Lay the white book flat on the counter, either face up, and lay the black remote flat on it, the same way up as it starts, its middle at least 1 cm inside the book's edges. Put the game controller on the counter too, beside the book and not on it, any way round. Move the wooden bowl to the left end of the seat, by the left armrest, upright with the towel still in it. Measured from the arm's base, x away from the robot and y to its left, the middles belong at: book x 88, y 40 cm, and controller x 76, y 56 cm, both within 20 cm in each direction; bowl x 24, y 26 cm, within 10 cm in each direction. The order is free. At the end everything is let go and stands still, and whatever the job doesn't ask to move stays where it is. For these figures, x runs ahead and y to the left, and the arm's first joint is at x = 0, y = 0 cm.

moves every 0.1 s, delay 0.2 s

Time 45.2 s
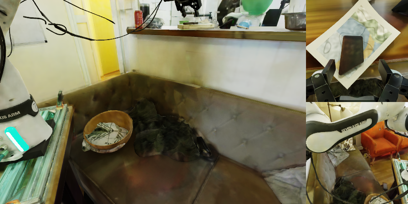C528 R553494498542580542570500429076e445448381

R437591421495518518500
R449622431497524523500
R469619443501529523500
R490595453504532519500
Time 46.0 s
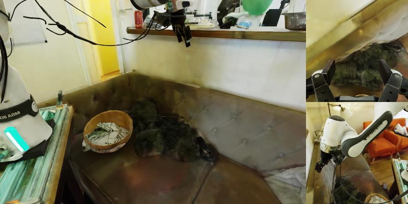C528 R539535456532591525524518405076e438433368

R515578482509533510491e527531522
R516579483509533508489
R516580484508533507495
R518581484508532506491
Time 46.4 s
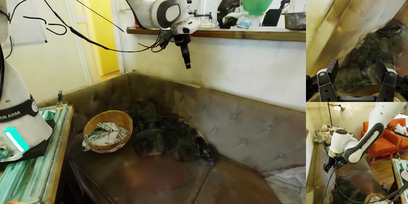C528 R542555443529593521491525403066e443438369

R519582484508532505494
R520583485508532504492
R521584485508532503500
R522585488508532503495
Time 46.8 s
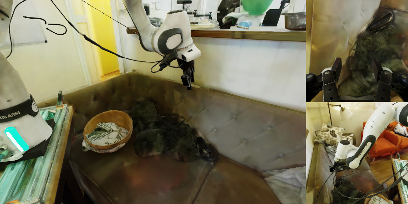C528 R546582428529594517453530417055e452449374

R524587489507532502500
R525589491507532502500
R526591492507532501500
R526592493507532500500
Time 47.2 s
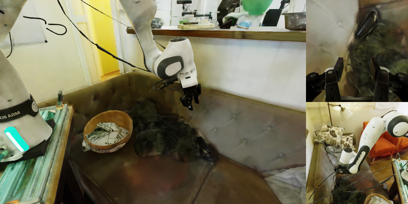C528 R550605415531595511426531441050e459464378

R526592493507531499500
R525586497507528499500
R523579501506524499500
R521563507505518498500
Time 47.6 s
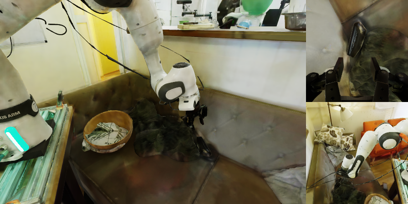C528 R554625406532595506411532467050e464481381

R518551512505514498500
R513535520504508499500
R509523524503504499500
R506516526
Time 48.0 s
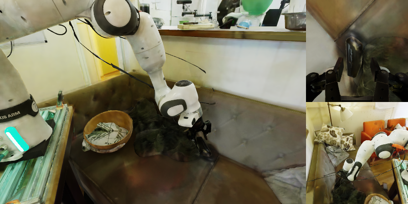C528 R558641399533594502407533487050e466497381

R503512525
R501512524
R499513523
R501511521
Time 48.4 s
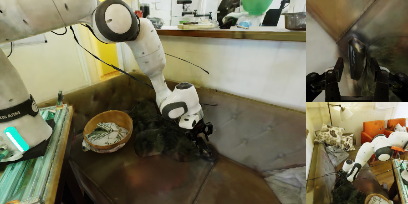C528 R560643400534594502407534490050e465501382

R505506517
R508499511
R509495505
R507494501
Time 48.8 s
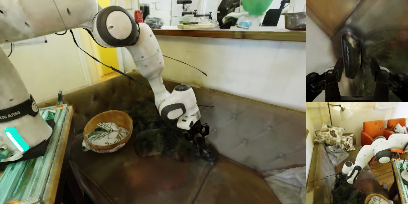C528 R558647405533594503406533490050e465504383

R504496499
R500498498
R498499498
R497500498
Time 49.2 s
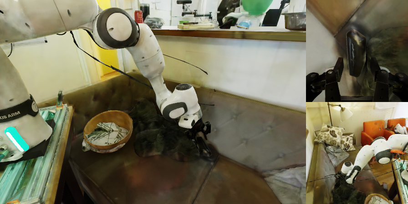C528 R560646406534594503407534490050e464505383

R497500499
R497500500
R497500500
R497499500
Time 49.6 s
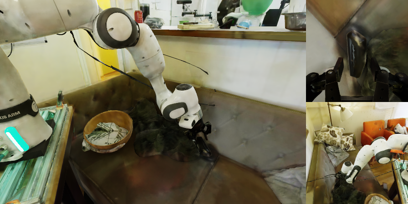C528 R560646405534594503407534490050e465505383

R497499501
R498499501
R499498501
R500498501
R500497500
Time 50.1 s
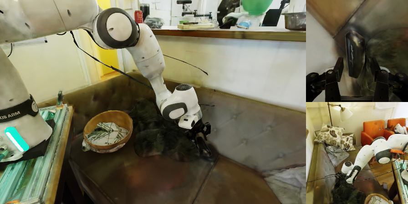C528 R560647405534594503406534490050e465505383

R500497500
R500497500
R500498500
hold
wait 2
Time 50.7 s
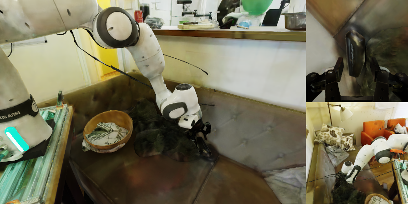C528 R560646405534594503406534490050e465505383

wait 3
R506512501
R511523502
R516535502
R520545503
R520544503
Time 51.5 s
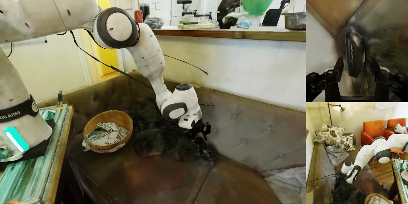C528 R560648405533594503406533490050e464508382

R519540503
R515532505
R511526506
R509519506
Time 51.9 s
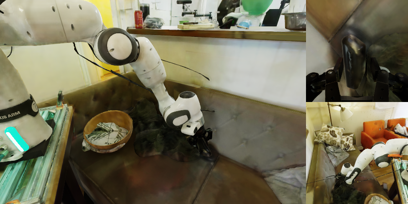C528 R563658405532595503406533490050e463519380

R507513506
R505510505
R504508504
R503507503
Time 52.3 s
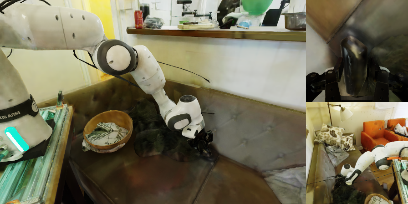C528 R565661405533594504406534490050e462525378

R503508502
R503506503
R504503505
R502501506
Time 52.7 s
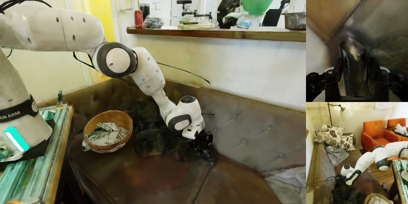C528 R565662405533594503406533490050e462527378

R500501506
R499500506
R498500505
R497500505
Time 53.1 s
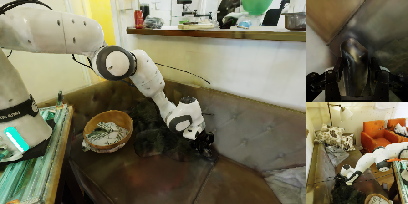C528 R566662405534594503407534490050e461529377

R497500505
R497500505
R497500505
R497500504
R498500504
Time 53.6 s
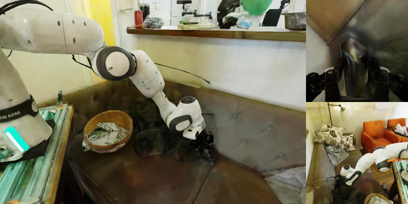C528 R566662405534594503407534490050e461530377

R498500503
R498500503
R498500503
R498500503
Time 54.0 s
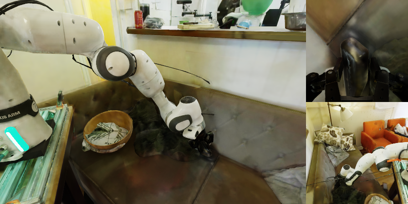C528 R566662406534594503407534489050e461530377

R498500503
R498500503
R498500503
R498500503
R498500503
R498500503
R498499499
R497499496
R497499494
R497499491
R497499489
R497499487
R497499484
R497499482
R497499479
R497499476
R497499472
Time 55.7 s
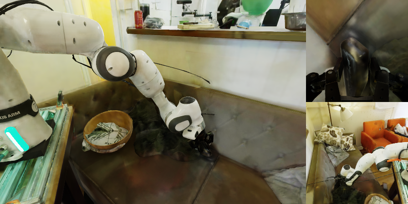C528 R566663405535594504407535490050e461530377

R497499468
R497499465
R497499463
R496499463e514481484
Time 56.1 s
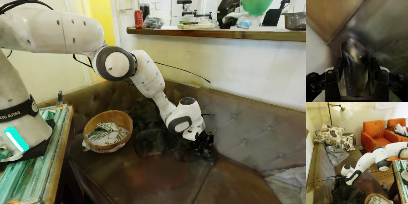C528 R566663404535594505407535491050e461529376

R496499464e514481484
R497497465
R496496465
R496496469
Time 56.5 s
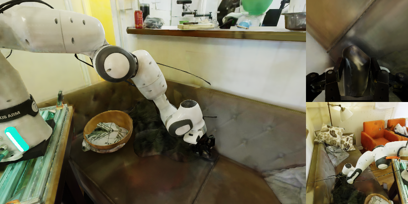C528 R566663399535594504407535490050e463528374

R495495473
R496495477
R496495480
R496495482
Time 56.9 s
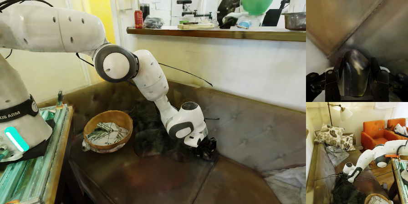C528 R566663395535594504407535491050e464527371

R497495483
R497495483
R497495483
R497495485
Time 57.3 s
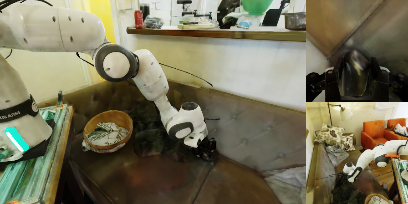C528 R566663394534594504407535491050e465526371

R498496490
R497497497
R497498502
R498500503
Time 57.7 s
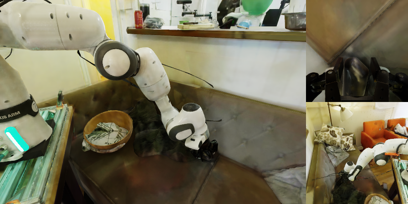C528 R566662389534594503406534490050e466524370

R499501502
hold
hold
R502501500
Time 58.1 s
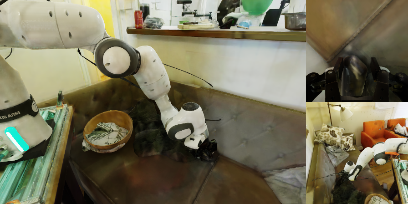C528 R565662390533594504406533490050e467522370

R502501499
R502501499
R502501499
R502501499
R504499500
R505497500
R505486501
R504476502
R496464501501500500512
R485456499500500501512
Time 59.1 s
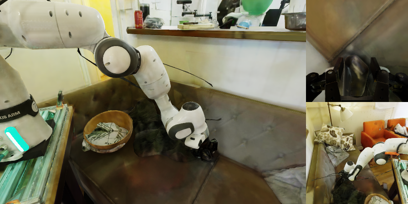C528 R566661390534594504407534489050e467521370

R478458498500500502516
R473463499500500504507
R476475500500500504506
R480484500501500503500
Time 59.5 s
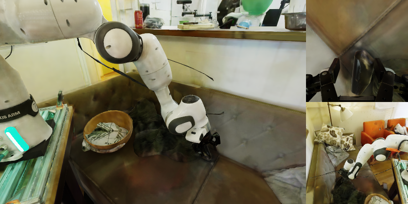C528 R567651390537593503408537490065e469511372

R485491500
R488496501
R491497501
R493497502
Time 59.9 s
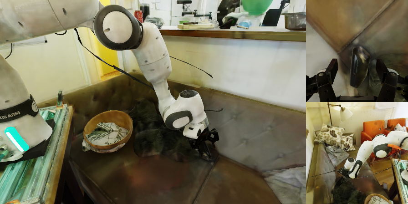C528 R563646389535594503407535490069e470503372

R496496502
R498497501
R500498500
hold
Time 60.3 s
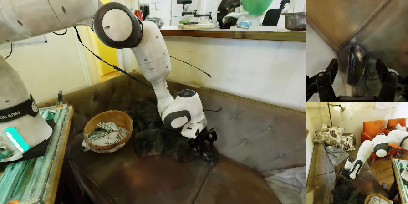C528 R561646390534594504407535489069e470502372

hold
hold
hold
hold
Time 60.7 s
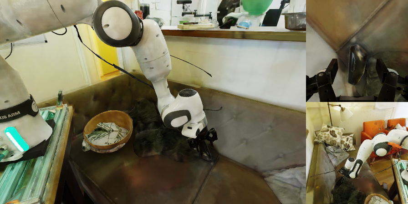C528 R561645390534594504407534490069e470501372

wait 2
R502509508499502500493
R504517516499504500493
R507528526499508500485
R511537533499511500490
R514540530499510499490
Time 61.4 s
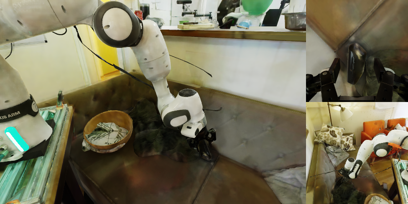C528 R560647392533594504406533492060e469503374

R517539525499508498500
R518534515499505497500
R519529506499503497500
R516523502499502497500
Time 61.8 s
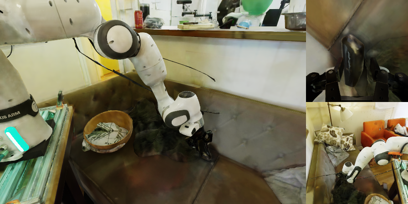C528 R561655400531595501405531499049e465514380

R512519502500502497500
R509514504
R507510504
R507506503
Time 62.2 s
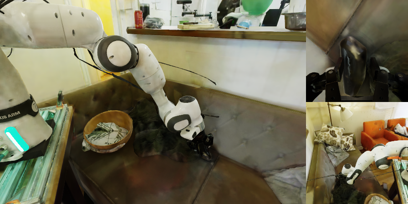C528 R563661400533595500405533500049e463523379

R506505502
R505505502
R504504502
R502503502
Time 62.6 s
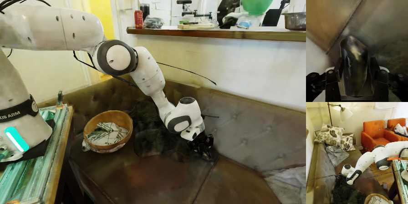C528 R564662401533594500406533501049e462526378

R501502502
R499501502
R498501502
R498500501
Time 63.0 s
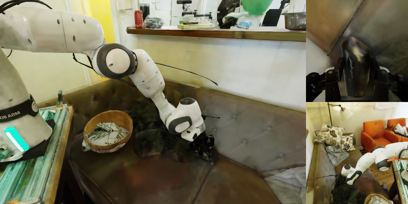C528 R565663401534594500406534502049e461528377

R498500501
R498500501
R498500501
R498500501
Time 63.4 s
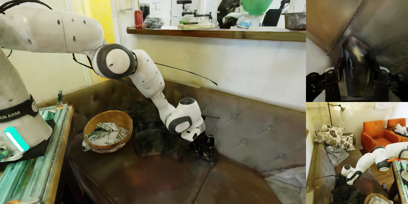C528 R566663401535594500406535502049e461528378

R498500501
R498500501
R498500501
R498500498
R497501496
R497501493
R497500491
R496500489
R496501487
R496500485
R495500482
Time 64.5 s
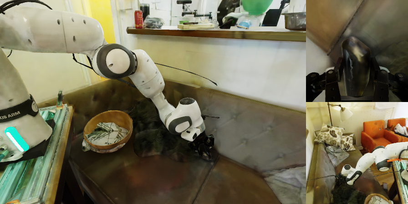C528 R566663401535594500406535501049e461528378

R495500479
R495501476
R494500473
R494500471
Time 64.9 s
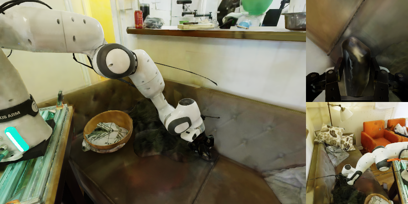C528 R565663400536593500407536502049e461528377

R494500470
R493500470
R493500469
R492500468
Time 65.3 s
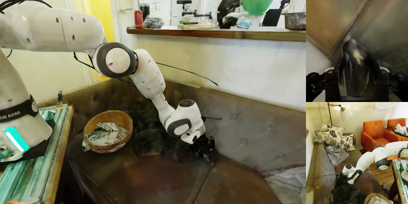C528 R565663397536593500407536503049e463527376

R492500471
R493500474
R493500479
R493500482
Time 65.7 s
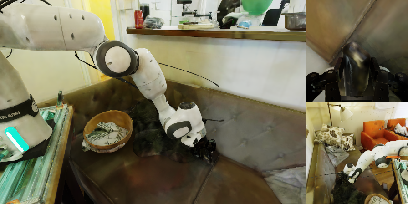C528 R565663392536593500407536503049e464525374

R494500484
R494500485
R494501485
R494501485
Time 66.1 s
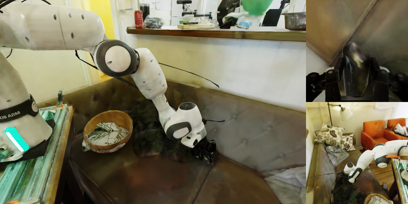C528 R565663391536593500407536503049e464524374

R495501486
R495501488
R496501489
R496501491
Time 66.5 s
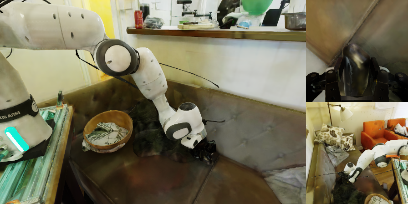C528 R564663390535594500407535502049e465524373

R497501493
R497501497
R498501499
hold
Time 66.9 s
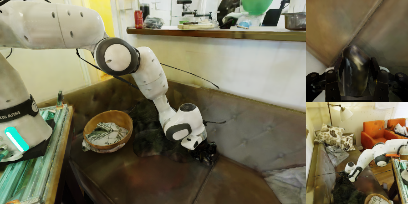C528 R564663388535594500406535502049e465523373

R500499501
R502497502
R502486502
R503475502
R497462503500500500513
